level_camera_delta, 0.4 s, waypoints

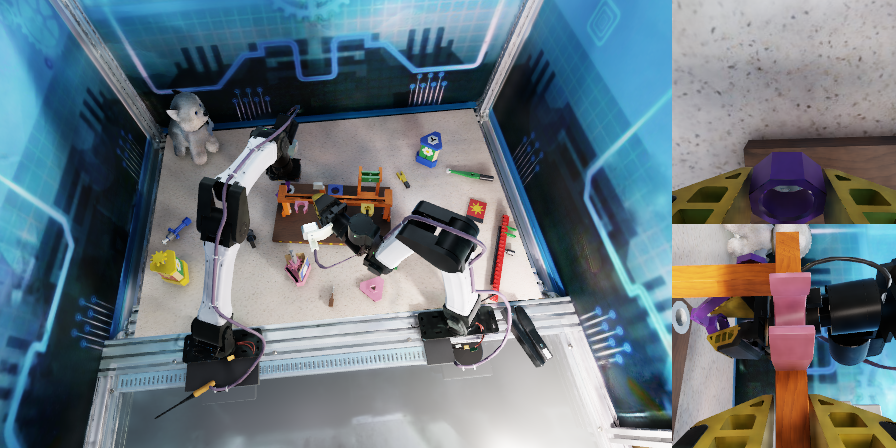R -70 835 512, -67 0 75, 0 -100 0, 14. L -169 926 650, 2 97 22, 100 0 -10, 31. Camera 982, -2 89 47, 100 2 0

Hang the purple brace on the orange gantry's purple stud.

R500500501499501501486 L497509482482499498469
